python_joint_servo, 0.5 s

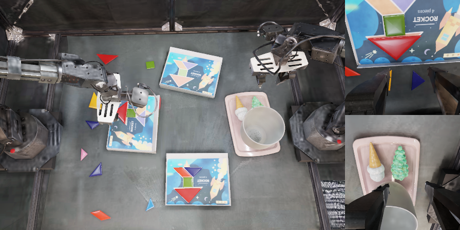R joints -34 -21 40 0 71 50, 127 -281 143, -2 -2 -100, 9 -100 2, 45. L joints 15 -3 38 1 55 18, 74 199 74, -1 2 -100, -100 8 1, 50. Camera -279 25 918, 37 -1 -93, -3 -100 0
right.servo_j([-0.600, -0.364, 0.703, 0.007, 1.236, 0.869])
right.gripper.move(0.045)
left.servo_j([0.266, -0.049, 0.668, 0.014, 0.961, 0.317])
left.gripper.move(0.050)

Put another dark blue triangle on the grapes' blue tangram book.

left.servo_j([0.260, -0.243, 0.911, 0.014, 0.902, 0.362])
left.gripper.move(0.052)
